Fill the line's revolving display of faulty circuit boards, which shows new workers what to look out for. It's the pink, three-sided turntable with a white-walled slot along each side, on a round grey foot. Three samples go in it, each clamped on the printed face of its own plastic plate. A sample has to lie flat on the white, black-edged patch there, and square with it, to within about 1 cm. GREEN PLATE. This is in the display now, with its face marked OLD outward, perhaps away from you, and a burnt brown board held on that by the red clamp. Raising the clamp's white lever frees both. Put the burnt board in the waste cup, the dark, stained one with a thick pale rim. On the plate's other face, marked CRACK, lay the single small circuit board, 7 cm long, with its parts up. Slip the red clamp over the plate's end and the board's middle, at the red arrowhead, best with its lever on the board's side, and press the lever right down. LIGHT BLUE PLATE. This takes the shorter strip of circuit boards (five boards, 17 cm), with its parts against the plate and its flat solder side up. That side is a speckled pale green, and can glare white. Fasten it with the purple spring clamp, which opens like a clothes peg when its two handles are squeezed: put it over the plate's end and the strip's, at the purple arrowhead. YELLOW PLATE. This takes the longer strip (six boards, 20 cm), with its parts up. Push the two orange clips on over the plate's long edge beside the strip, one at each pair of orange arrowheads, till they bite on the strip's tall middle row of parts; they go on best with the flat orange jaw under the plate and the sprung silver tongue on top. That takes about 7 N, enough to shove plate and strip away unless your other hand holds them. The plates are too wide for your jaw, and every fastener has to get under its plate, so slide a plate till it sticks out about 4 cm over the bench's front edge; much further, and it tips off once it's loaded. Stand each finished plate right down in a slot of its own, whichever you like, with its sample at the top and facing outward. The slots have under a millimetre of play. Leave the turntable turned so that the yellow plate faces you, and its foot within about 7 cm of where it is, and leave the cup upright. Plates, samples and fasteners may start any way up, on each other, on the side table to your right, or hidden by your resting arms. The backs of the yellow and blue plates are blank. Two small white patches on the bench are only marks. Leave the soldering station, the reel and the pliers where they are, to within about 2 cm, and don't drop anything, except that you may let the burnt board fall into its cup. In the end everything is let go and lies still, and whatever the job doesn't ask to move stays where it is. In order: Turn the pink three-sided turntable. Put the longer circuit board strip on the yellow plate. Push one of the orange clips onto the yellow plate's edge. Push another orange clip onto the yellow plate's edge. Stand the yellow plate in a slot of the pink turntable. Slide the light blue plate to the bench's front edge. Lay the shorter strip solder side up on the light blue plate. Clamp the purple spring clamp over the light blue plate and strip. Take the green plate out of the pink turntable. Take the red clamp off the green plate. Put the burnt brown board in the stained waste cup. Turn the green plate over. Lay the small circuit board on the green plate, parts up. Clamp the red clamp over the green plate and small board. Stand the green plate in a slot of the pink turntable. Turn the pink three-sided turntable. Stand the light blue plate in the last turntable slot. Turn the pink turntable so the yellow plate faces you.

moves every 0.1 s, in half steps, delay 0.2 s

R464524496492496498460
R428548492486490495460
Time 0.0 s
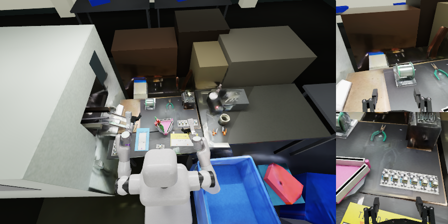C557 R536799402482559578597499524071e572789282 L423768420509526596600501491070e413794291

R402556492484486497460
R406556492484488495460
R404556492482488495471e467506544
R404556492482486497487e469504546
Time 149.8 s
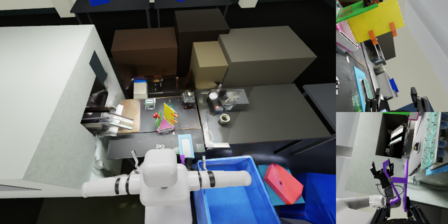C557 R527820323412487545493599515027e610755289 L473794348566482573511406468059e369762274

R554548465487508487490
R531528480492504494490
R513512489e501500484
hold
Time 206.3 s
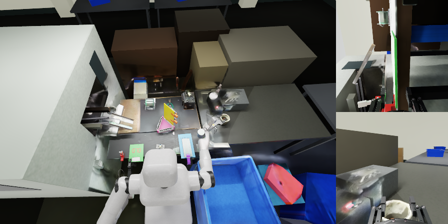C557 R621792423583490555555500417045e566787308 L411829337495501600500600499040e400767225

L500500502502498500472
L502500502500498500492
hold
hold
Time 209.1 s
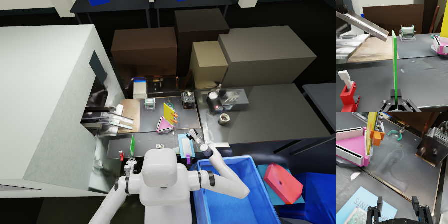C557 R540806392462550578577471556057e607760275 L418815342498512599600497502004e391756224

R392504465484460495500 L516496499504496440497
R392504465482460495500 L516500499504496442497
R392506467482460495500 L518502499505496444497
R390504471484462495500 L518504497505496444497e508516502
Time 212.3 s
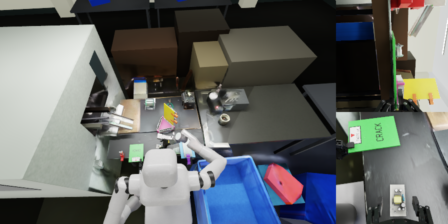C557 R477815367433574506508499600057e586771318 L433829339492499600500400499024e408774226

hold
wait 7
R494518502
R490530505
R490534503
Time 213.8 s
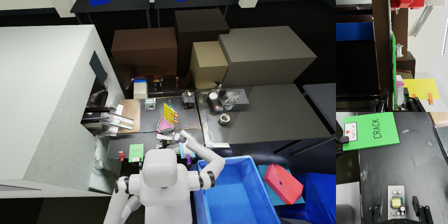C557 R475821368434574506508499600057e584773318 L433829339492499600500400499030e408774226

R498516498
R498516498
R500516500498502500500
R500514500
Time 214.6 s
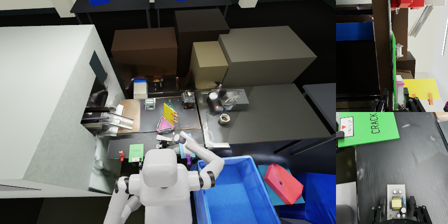C557 R475826368434575506509500600028e583774317 L433829339492499600500400499030e408774226

R500500498500500502476
R502500500500500500476
R502500500500500500476
hold
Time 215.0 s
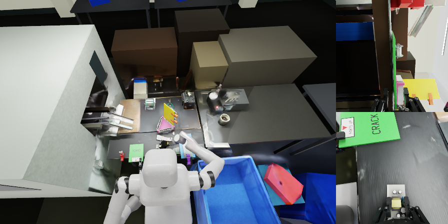C557 R475826368433574506509500600025e583774317 L433829339492499600500400499030e408773225

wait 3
R500466500 L503500460
R500430500 L507500420
R459442485502496500490 L458504427496506500510
R422478465502494500490 L409500456496512500510
R397496443500490502490 L377490482500518504507
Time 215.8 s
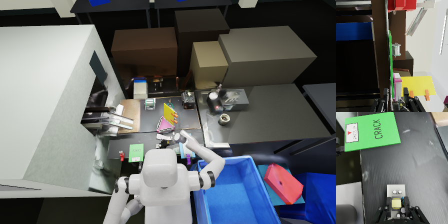C557 R474818367434575506509500600025e581774319 L431829329493499600499400499033e405768223

R395494441502488502490 L378490488500518504500e435448508
R395496443502490502490 L378490496500522504500e441454514
R395496443500490502490 L376490500498524502500
R397498443500490502490 L392492503498522504500
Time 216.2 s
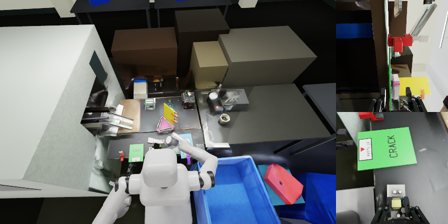C557 R455818357434575503503499600025e569778322 L407826326507498600498400499039e392758225

R399496446500490502490 L414494503498518504500e464482526
R397496443500490502490 L452498501500510502500e494496506
R397496443500490500490 L480500501
R413496450500490500490
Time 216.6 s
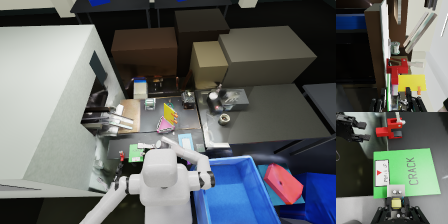C557 R436819346433575498497500600025e554781323 L390825327519499598500400499039e384754229

R426496461502492502490
R459496479
R483496489e487492509 Le511502491
R496500500e499492512 Le511502491
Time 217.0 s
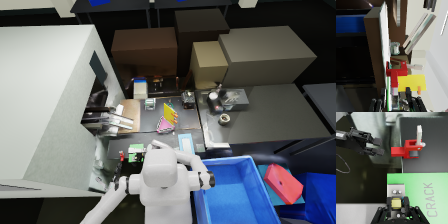C557 R423819338433574495492500600025e543782324 L390825327519499598500400499039e384754229

hold
hold
hold
hold
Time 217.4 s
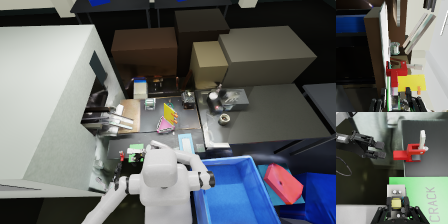C557 R422818338433574495492500600025e542781325 L390825327519499598500400499039e385755228

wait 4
R500510502
R502520506
R504524506498502498490
R506522506
R504516504
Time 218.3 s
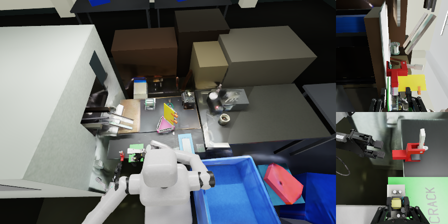C557 R422821339433574495493500600024e542781325 L390825327519499598500400499039e385755228

R502514500
R502516500
R502518500e507494508
R502514500e507494510
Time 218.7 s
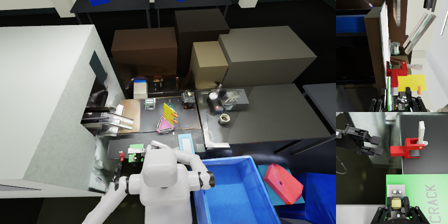C557 R422824340433574495493500600024e543781324 L390825327519499598500400499039e385755228

R504508502502502498526
R504506504502502500526
R502504498500500500523
R502502498500500500506
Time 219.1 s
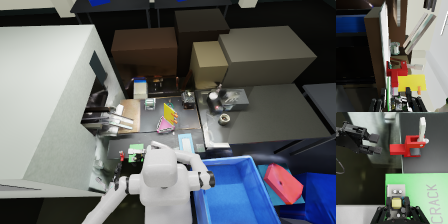C557 R422825340433574496494500600044e543781325 L390825327519499598500400499039e385755228

hold
hold
hold
hold
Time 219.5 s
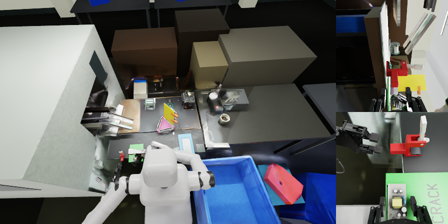C557 R423826340433574496494500600049e543781325 L390825327519499598500400499039e385755228

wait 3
R500488502 L500498498
R500474500
R498450502
R498434502
R509446491499496520460 Le515504489
R519466477498492538460e581512479 Le517504487
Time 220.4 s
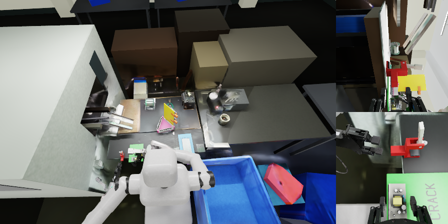C557 R423819340434575496494500600049e546781325 L390825327519499598500400499039e386755228

R540498472496494538462e598514466
R544502473496494534481
R538502470494492530495
R534500474492492528500
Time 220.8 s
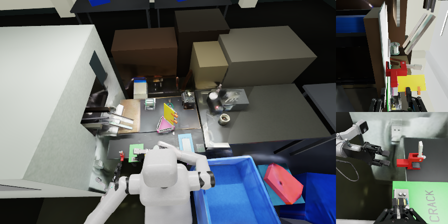C557 R427812335416554491488498599000e558782321 L390825327519499598500400499039e387755227

R521502489495496516500 Le515504491
R510506501 Le513504491
hold
hold
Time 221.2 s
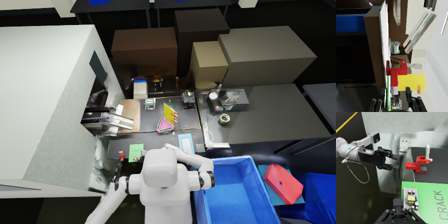C557 R432812331411543487485499599000e566783317 L390825327519499598500400499039e388756226

hold
hold
hold
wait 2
L505502520498500502500
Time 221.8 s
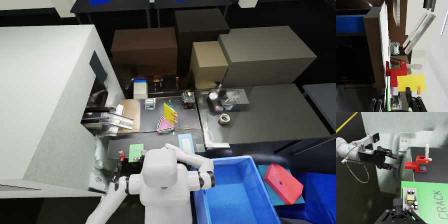C557 R432812332411543487485500599000e566783317 L390825327519499598500400499039e389756226

L510504535
L512496539
L509498523
L505498518
L505502518
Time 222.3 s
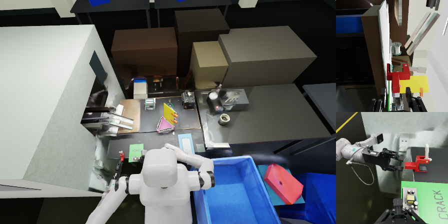C557 R432812332411543487485500599000e566783317 L392825332519500598501400500039e389758227

L505500520e508514502
L503498516e508512501
L501496516
L503498516
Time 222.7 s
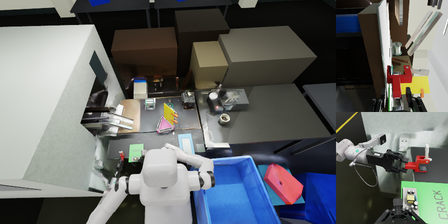C557 R432812332411543487485500599000e566783317 L393825336519500598501400500039e389760228

L503500516
L503500510
L502500504500500498461
L502500500500500498461
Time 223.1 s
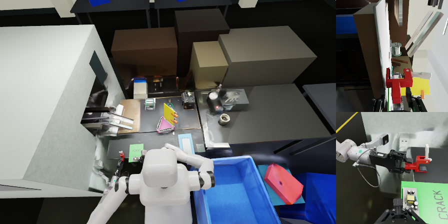C557 R431812332411543487485500599000e566783317 L393825339519500598501400500039e390761228

L500500500500500500473
L500500500500500500485
L500500500500500500485
L500500500500500500485
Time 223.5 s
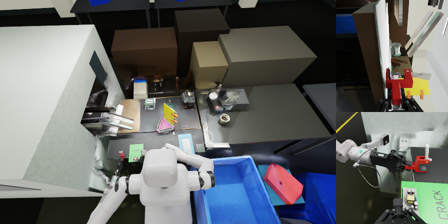C557 R431812332411543487485500599000e566783317 L393825339519500598500400500016e390760228

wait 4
L501488492
L501476486
L503480454
L505490426
L506500412
L506500412
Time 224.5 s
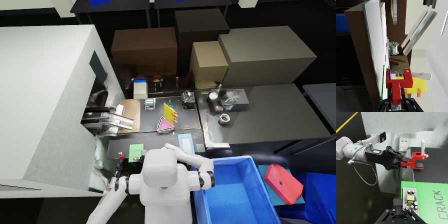C557 R431812332411543487485500599000e566783317 L394821331520499598500400499016e390756224

L535512416e547484459
L567524422e565500458
L591526454
L605526483
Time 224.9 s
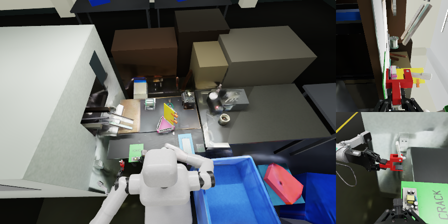C557 R431812332411543487485500599000e566783317 L402823315520500598501400499016e396752218

L604520507
L593518516
L553508513e538522494
L518502505e522510495
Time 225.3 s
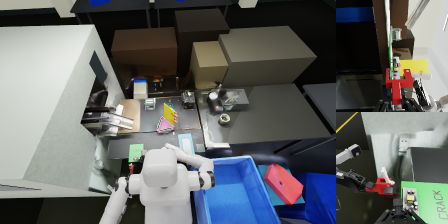C557 R431812332411543487485500599000e566783317 L421828314520501598501400500016e406756215

hold
hold
hold
hold
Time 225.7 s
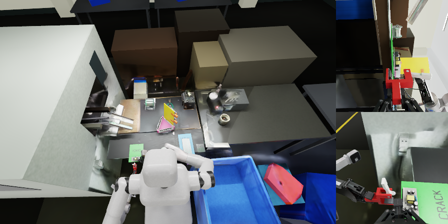C557 R431812332411543487485500599000e566783317 L423828315519500598500400500016e409758214

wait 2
L503500516
L506500530
L504498534
L502498528
L500498526
L500498526
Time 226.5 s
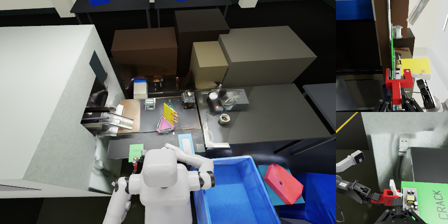C557 R431812332411543487485500599000e566783317 L424829320519500598501400500016e409760215

L498498524
L499498522
L499500516
L499500514
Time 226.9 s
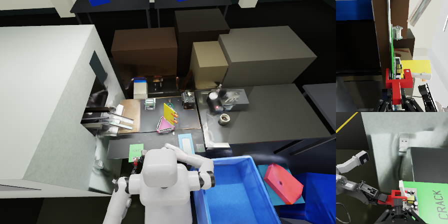C557 R431812332411543487485500599000e566783317 L424828325519500598500400500016e409762217

L499500516
L499500516
L499498512
L500496506
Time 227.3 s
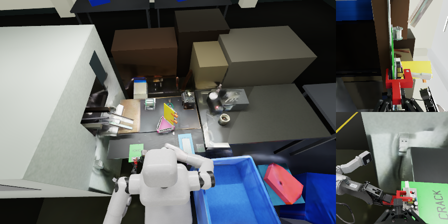C557 R431812332411543487485500599000e566783317 L424829327519500598500400500016e409763217

L500492502
L498494500
hold
Le506502498
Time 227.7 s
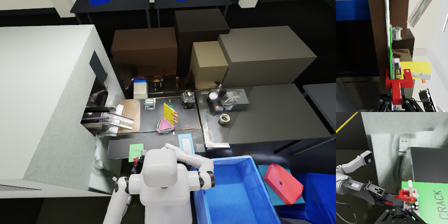C557 R431812332411543487485500599000e566783317 L424827328519500598500400499016e409763218

Le508502499
hold
hold
hold
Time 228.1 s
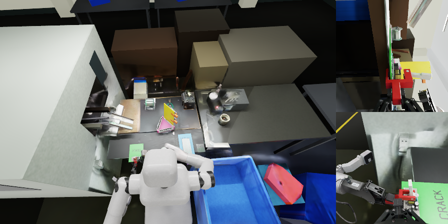C557 R431812332411543487485500599000e565783317 L423827328519500598500400500016e410763217

R480500501498502502500
R458500501
R454498499
R458500497
R473498512
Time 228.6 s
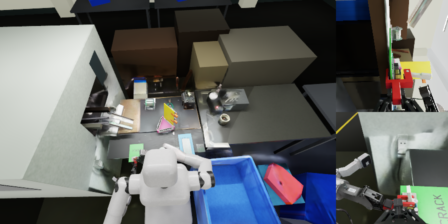C557 R426812332410542487486501599000e561784318 L424827328519500598500400500016e410763217

R483494523
R492492534
R496492538
R497496540
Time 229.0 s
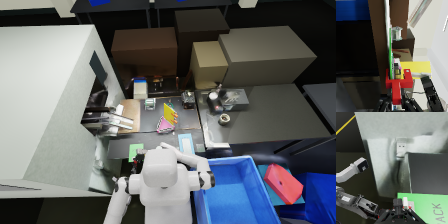C557 R422811336410542487486501599000e556783320 L424827328519500598500400500016e410763217

R497498540
R498506538
R498510538
R500516534
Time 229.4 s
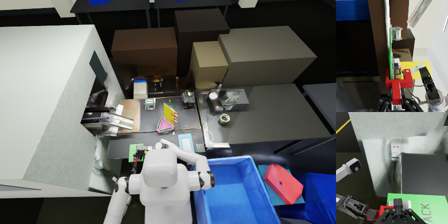C557 R421811343410542487485500599000e554782323 L424827328519500598500400500016e410763217

R500518530
R501518520
R499516514
R499514512
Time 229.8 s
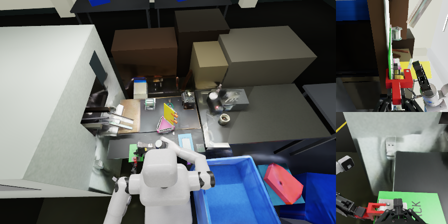C557 R421814348410542487486500599000e553781325 L424827328519500598500400500016e410763217

R499514510
R501514508
R502514504
R500516504
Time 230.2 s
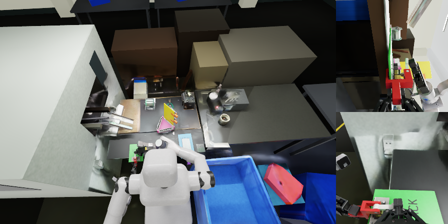C557 R421816350410542487486500599000e552781325 L424827328519500598500400500016e410763217

R500514502
R500508500
R502508500
R502508498
